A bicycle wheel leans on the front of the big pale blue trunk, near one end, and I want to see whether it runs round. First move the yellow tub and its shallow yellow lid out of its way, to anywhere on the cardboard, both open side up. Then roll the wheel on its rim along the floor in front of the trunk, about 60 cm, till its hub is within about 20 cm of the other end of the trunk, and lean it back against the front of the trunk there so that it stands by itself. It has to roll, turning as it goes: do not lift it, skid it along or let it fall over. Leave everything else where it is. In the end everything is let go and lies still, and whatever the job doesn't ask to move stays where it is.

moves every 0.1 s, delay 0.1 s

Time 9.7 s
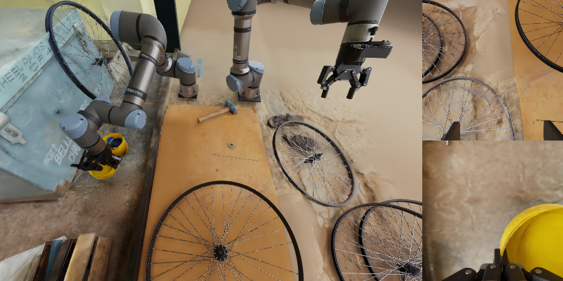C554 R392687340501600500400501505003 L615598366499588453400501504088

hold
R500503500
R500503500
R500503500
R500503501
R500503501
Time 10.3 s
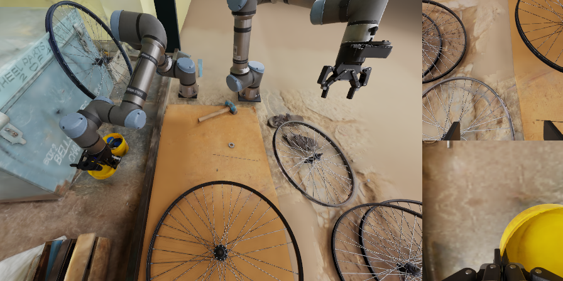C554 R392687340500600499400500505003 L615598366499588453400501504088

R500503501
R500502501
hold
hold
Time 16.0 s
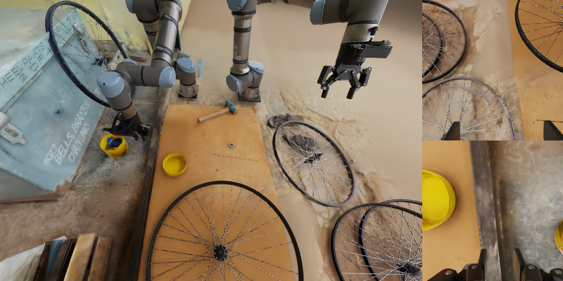C554 R418665368500600500400500505033 L615598366499588453400501504088

R410522528
R424531523
R438538518
R456538512
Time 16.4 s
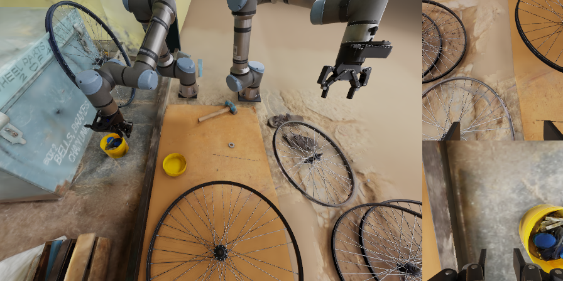C554 R398670374500600500400500505033 L615598366499588453400501504088

R470537508
R482527505
R490518503
R495510502
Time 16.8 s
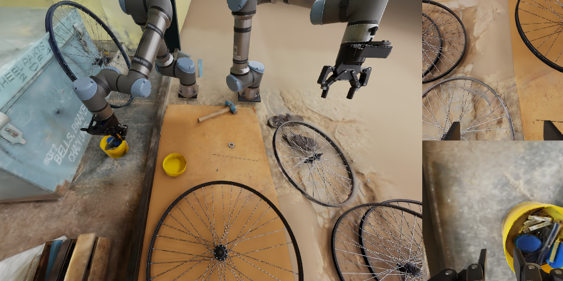C554 R391678376500600500400500505033 L615598366499588453400501504088

R497505501
R498502501
hold
hold
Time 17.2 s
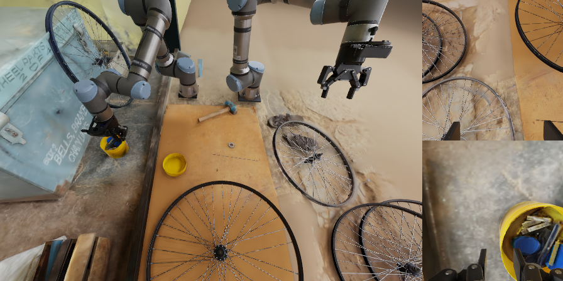C554 R390680376500600500400500505033 L615598366499588453400501504088

hold
R501498499
R501498499
R501498499
R501498499
R501498499
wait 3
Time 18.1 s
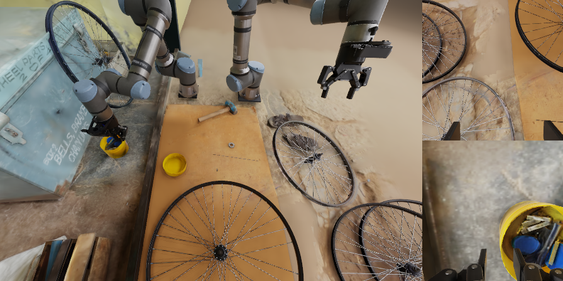C554 R390679376500600500400500505033 L615598366499588453400501504088

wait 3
R498509500
R497518500
R497526500
R497533501
R498532502
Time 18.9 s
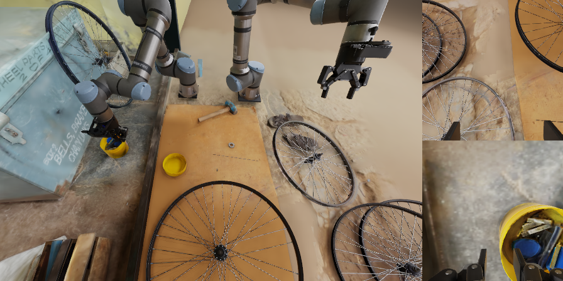C554 R390683376500600500400500505033 L615598366499588453400501504088

R498531502
R499524502500500500468
R499517502500500500468
R499511502500500500468
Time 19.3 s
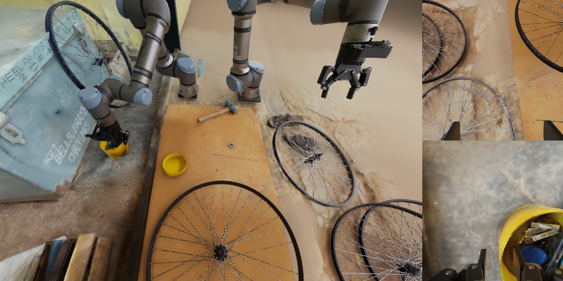C554 R390689376500600499400500505033 L615598366499588453400501504088

R499508502
R499505502501500500480
R500504501501500500495
R500495501
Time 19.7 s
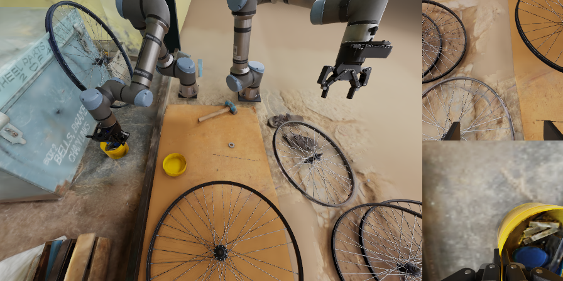C554 R389690376500600499400500505004 L615598366499588453400501504088

R500488501
R500473501
R500460501
R500453499
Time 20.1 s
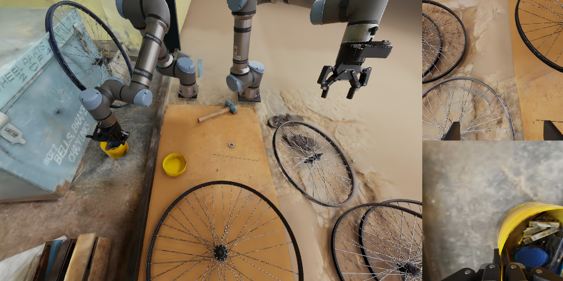C554 R389687376500600501400500505004 L615598366499588453400501504088

R500452499
R500464499
R500474499
R500484500
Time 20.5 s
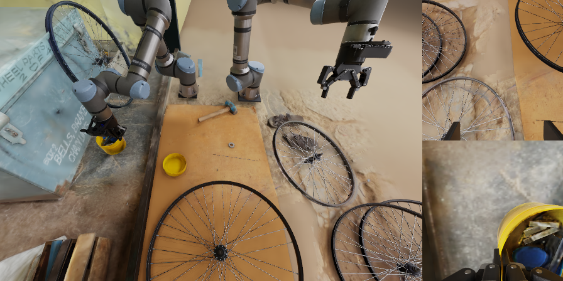C554 R389678376500600501400500505004 L615598366499588453400501504088

R500490500
R500493500
R500495499
R500496499
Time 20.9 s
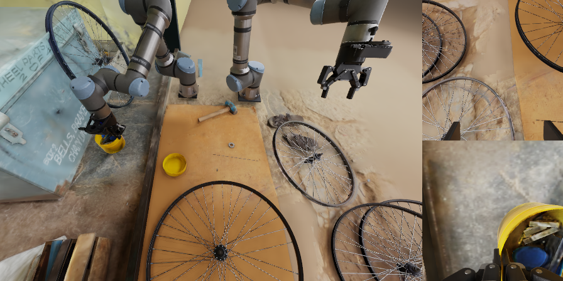C554 R389676376500600500400500505004 L615598366499588453400501504088

R500497499
hold
hold
hold
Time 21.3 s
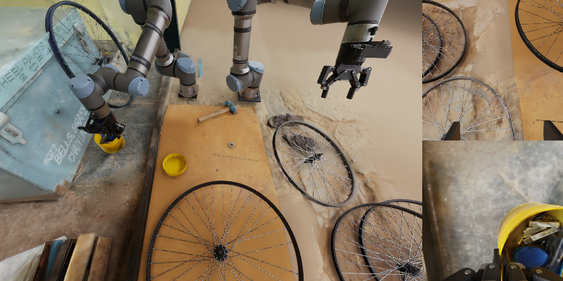C554 R389675376500600500400500505004 L615598366499588453400501504088

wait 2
R505491501
R509481502
R530475506
R548473509
R568477513
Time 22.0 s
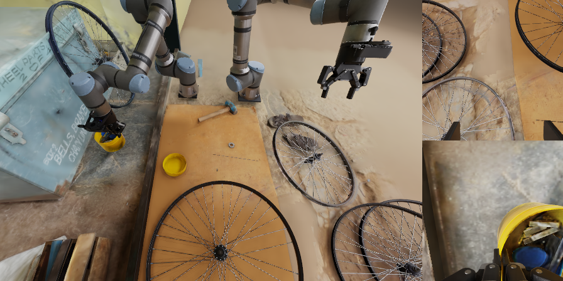C554 R394671377500600500400500505004 L615598366499588453400501504088

R582484516
R590489518
R594493519
R596496520
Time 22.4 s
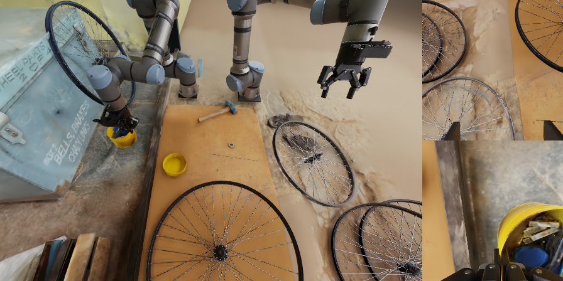C554 R413667380500600500400500505004 L615598366499588453400501504088

R596497520
R597498520
R597498520
R597502520
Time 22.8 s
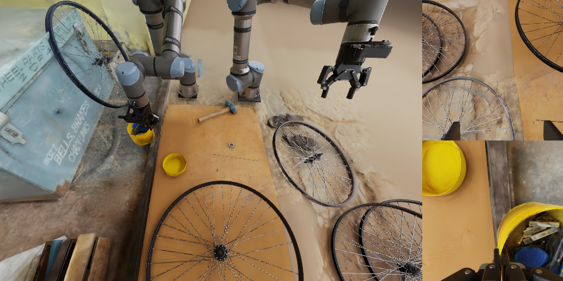C554 R437666385500600500400500505004 L615598366499588453400501504088

R597506520
R592519519
R588531518
R569544515
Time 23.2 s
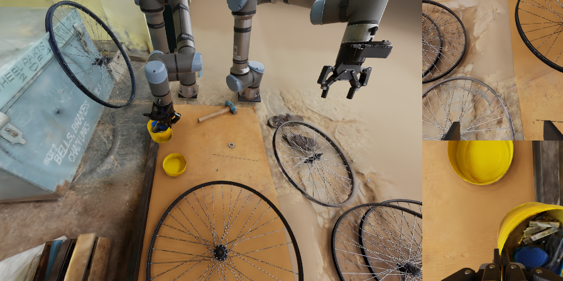C554 R460668389500600500400500505004 L615598366499588453400501504088

R551554511
R532552508
R518547505
R509538504
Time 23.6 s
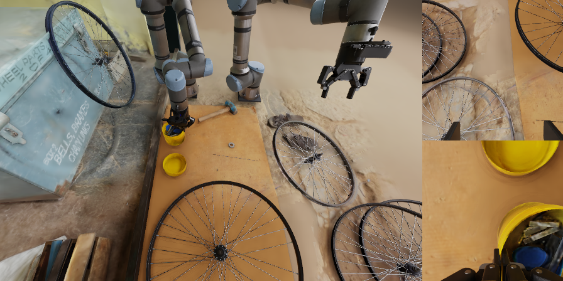C554 R472679391500600500400500505004 L615598366499588453400501504088

R504531503
R501522502
R500515501
R500509501500500500529
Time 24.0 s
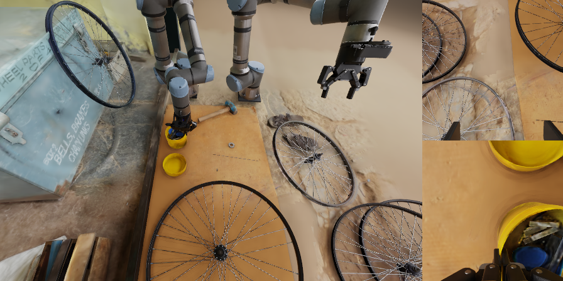C554 R473686392500600500400500505004 L615598366499588453400501504088

R500506501500500500529
R499505502501500500529
R499504502501500500528
R499503501501500500517
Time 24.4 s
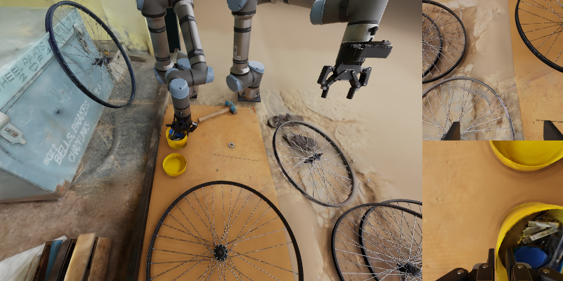C554 R473687392500600500400500505030 L615598366499588453400501504088

R499502501
hold
hold
hold
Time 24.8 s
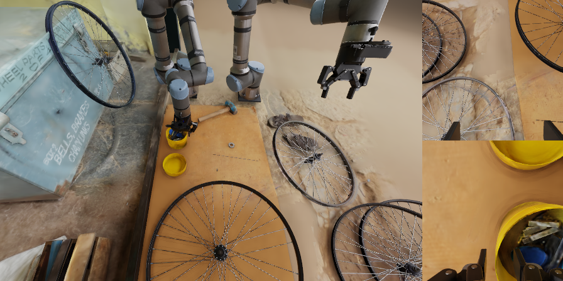C554 R473687392500600500400500505033 L615598366499588453400501504088

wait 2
R501490500
R501481500
R500462500
R500446499
R487434504495501497500
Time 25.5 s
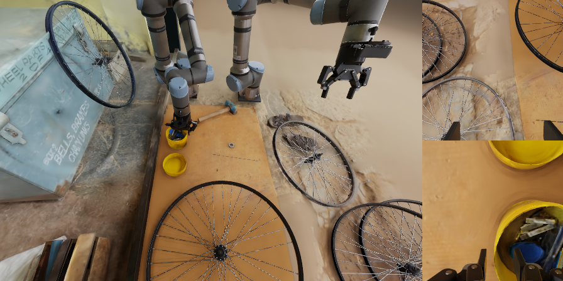C554 R473682392500600501400500505033 L615598366499588453400501504088

R475427508491502495500
R457429515486504492500
R444433520482505490500
R434441526479506490500
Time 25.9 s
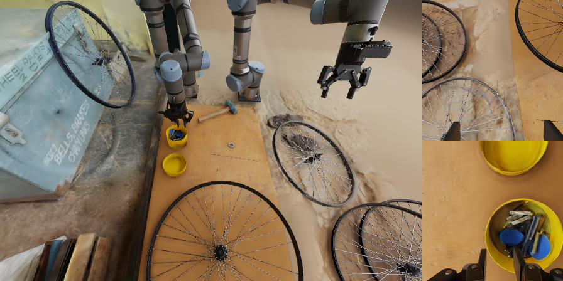C554 R466665394505600493400505507033 L615598366499588453400501504088

R428447530476507489500
R425453535474508490500
R423457538472509491500
R423460541470510492500
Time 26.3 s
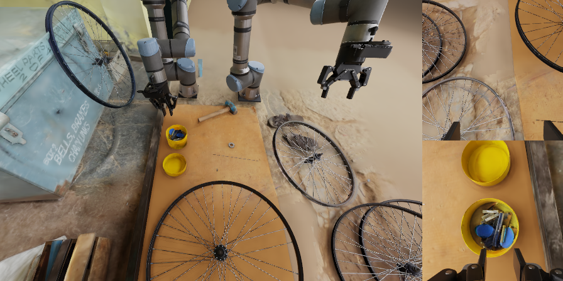C554 R448653401513595473402516511033 L615598366499588453400501504088

R424461544469511494500
R425462547468511496500
R426461550468512498500
R428461553469513501500
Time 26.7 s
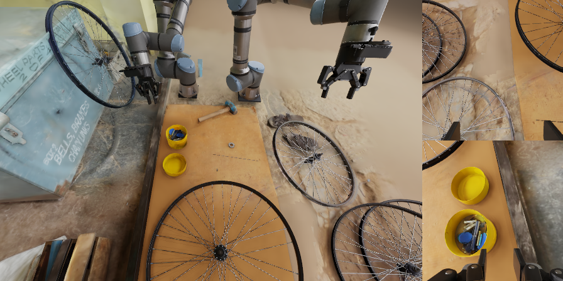C554 R429643411514584448404525514033 L615598366499588453400501504088

R429460555469514503500
R432460558470515505500
R434459560471516507500
R436459563473516508500
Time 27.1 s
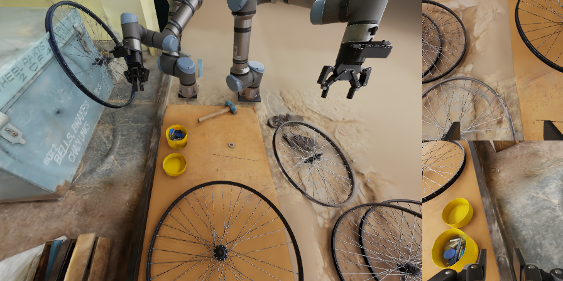C554 R412634424506568427406528519033 L615598366499588453400501504088

R438459565474517510500
R440460568476517511500
R442461570478518512500
R444465573480519513500
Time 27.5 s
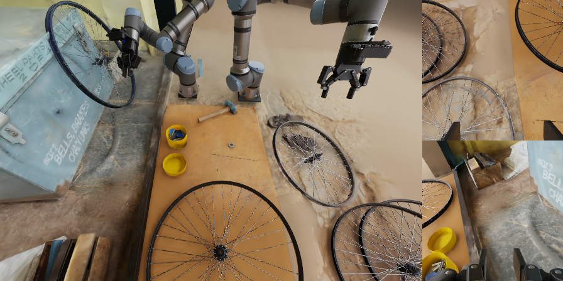C554 R396624440490551415407525527033 L615598366499588453400501504088

R446467576482519514500
R449471579484520515500
R451474582486520515500
R455480585488521516500
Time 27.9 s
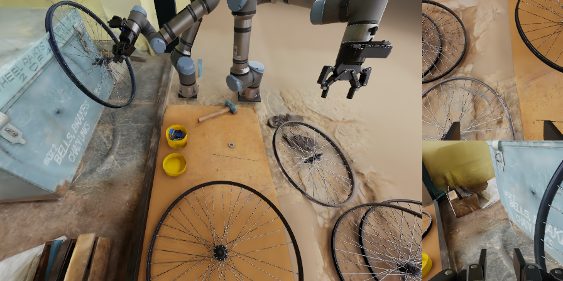C554 R383616458470535411410520538033 L615598366499588453400501504088

R457484588490522516500
R462490590492522516500
R465494592494523516500
R470499594496523515500
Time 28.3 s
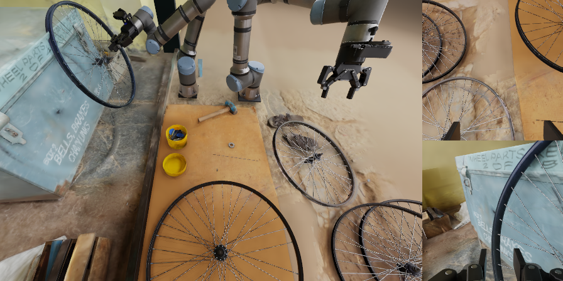C554 R372612479450523416416512553033 L615598366499588453400501504088

R474503595498524515500
R478508596500525515500
R482511597501526515500
R486515597502527515500
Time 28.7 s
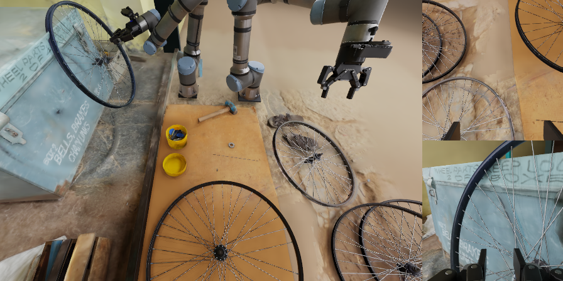C554 R365613502432514428428503569033 L615598366499588453400501504088

R490517597503528515500
R493520597504529515500
R496522597505529515500
R498523597506530515500
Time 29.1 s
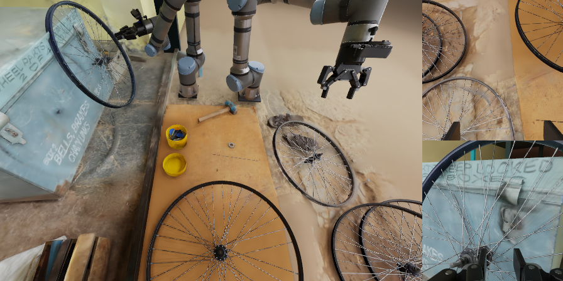C554 R362618525416506446446493584033 L615598366499588453400501504088

R500524596506531515500
R500524590505530514500
R501523584505528513500
R501520569503523511500
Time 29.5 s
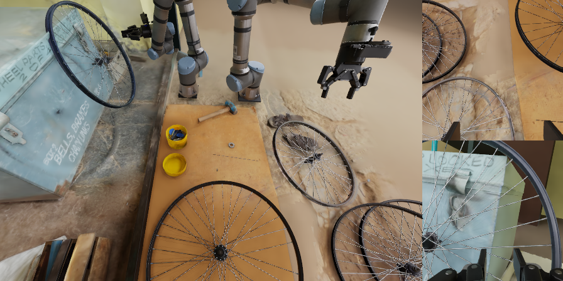C554 R361624548405497469470484594033 L615598366499588453400501504088

R501517555503519509500
R500511537501512506500
R500507522501508504500
R500503512500504502500
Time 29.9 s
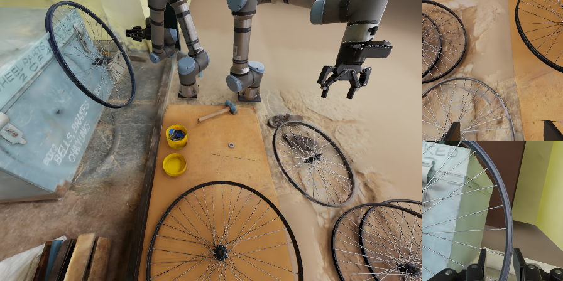C554 R361627560402491483485481597033 L615598366499588453400501504088

R500501506
R500500503
hold
hold
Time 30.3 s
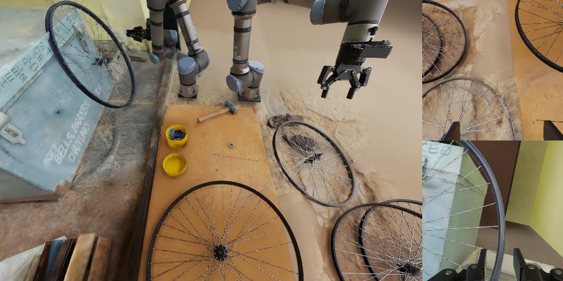C554 R361628562402490485487480597033 L615598366499588453400501504088

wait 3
R493502499
R486504500499501500500
R471507499496501500500
R458508499494502500500
R449507497494502500500
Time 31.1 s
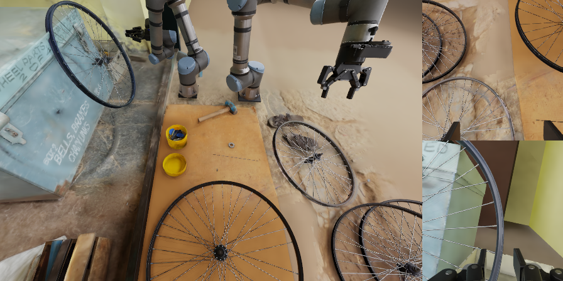C554 R357629562401490486488482598033 L615598366499588453400501504088

R445504496494502500500
R450502496496501500500
R457500495497501500500
R464499495
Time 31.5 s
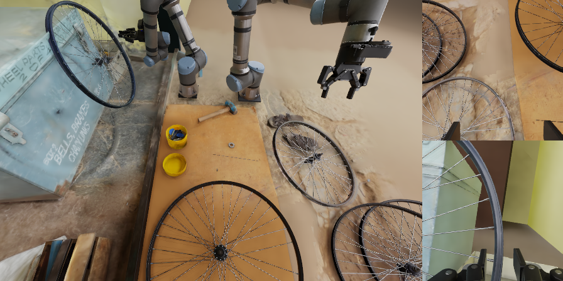C554 R345630561401489488490487599033 L615598366499588453400501504088

R469499496
R473498496
R476498496
R482499497
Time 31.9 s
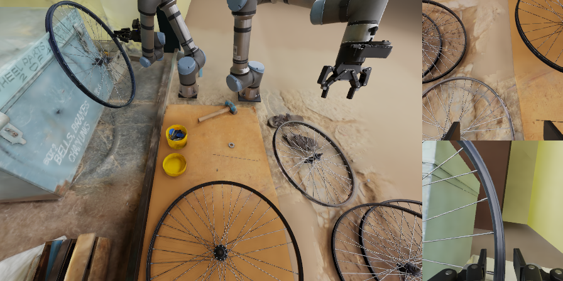C554 R337629560401489489490488599033 L615598366499588453400501504088

R488500498
R492500498500499500468
R496500499500499500468
R497500499500499500468
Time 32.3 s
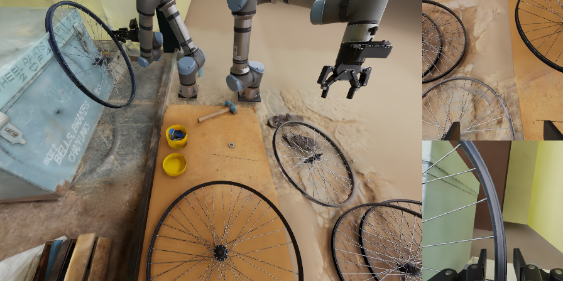C554 R335629560401489488490488599033 L615598366499588453400501504088

R498500499
R499500499500500499481
R500500500500500500487
R500500500500500500487
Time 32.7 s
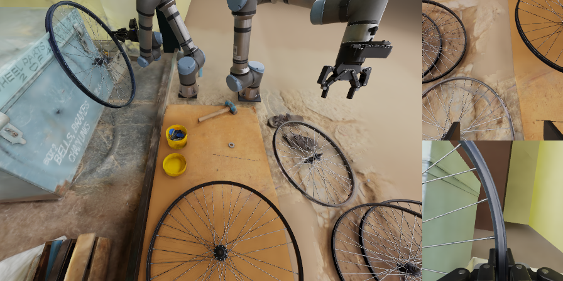C554 R334629560401489488489488599013 L615598366499588453400501504088

R500500500500500500487
hold
R506498500500500502490
R512497500500500504490
R520494500500500507490
R526493501500500509490
R527489496502500510490
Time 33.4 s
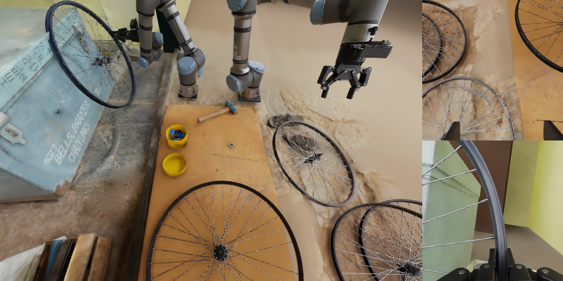C554 R337628560402485488489487599013 L615598366499588453400501504088

R526486492503500510490
R523481485506499509490
R519478479507499508490
R516474472510499506490
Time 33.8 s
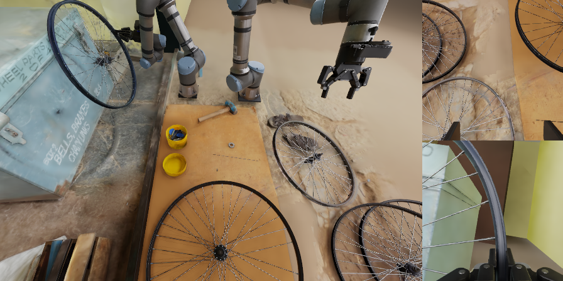C554 R343624558403478487490484598013 L615598366499588453400501504088

R514470466511498506490
R511467459514498505490
R509464453515498504490
R506461446517498503490
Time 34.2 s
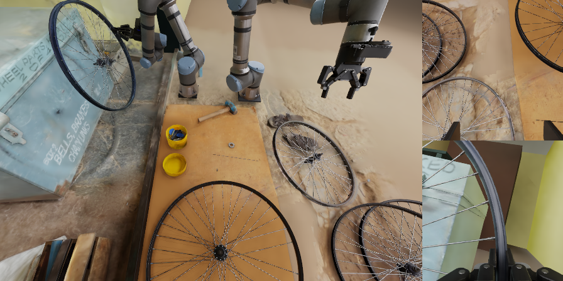C554 R346617549405475483490474596013 L615598366499588453400501504088

R503458441518498502490
R502458437519497502490
R501457435520497502490
R501458433520498502490
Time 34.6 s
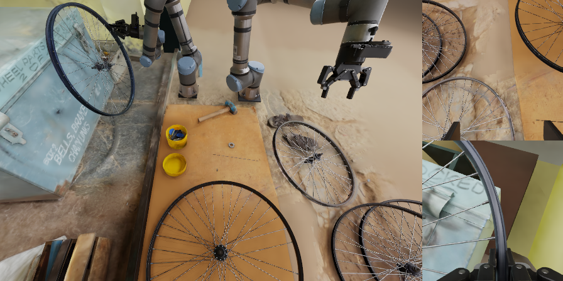C554 R346607535405477477488459591013 L615598366499588453400501504088

R501459431520498502490
R501461430520498501490
R501463429519498501490
R502464428519498501490
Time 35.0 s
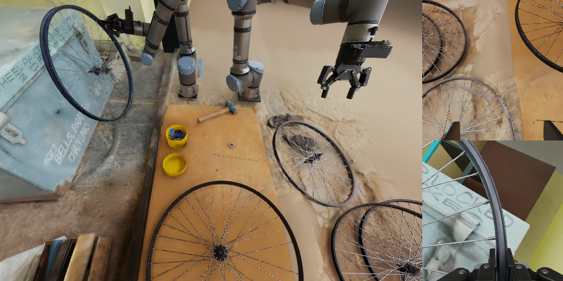C554 R346597518406480472487445582013 L615598366499588453400501504088

R502465428519498501490
R502466428519498502490
R502468427519497501490
R502470426519497501490
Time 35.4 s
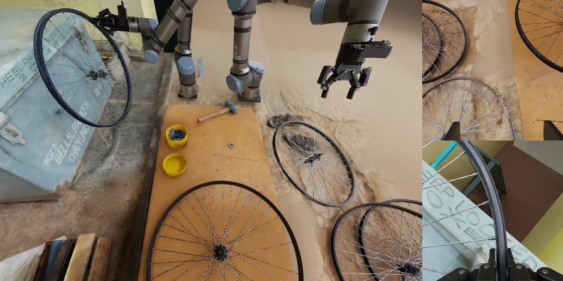C554 R346589500407483467487432572013 L615598366499588453400501504088

R501472425518497501490
R502474424518498501490
R502475424518498501490
R502476426517498501490
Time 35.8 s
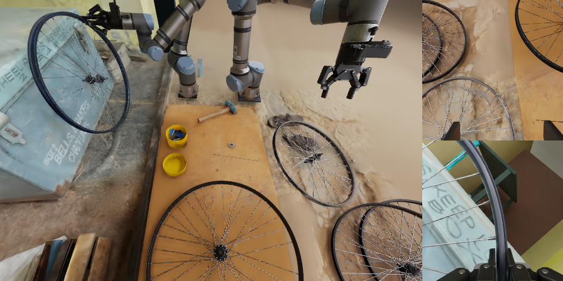C554 R346582482408488463485422561013 L615598366499588453400501504088

R502477428517498501490
R502480435515498501490
R502484442514498501490
R502488453511499500490
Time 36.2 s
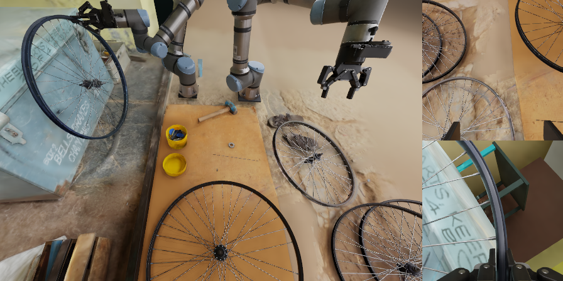C554 R346577465409492460485415550013 L615598366499588453400501504088

R501491462509499500490
R501494474506499500490
R500497484504500500490
R500498491
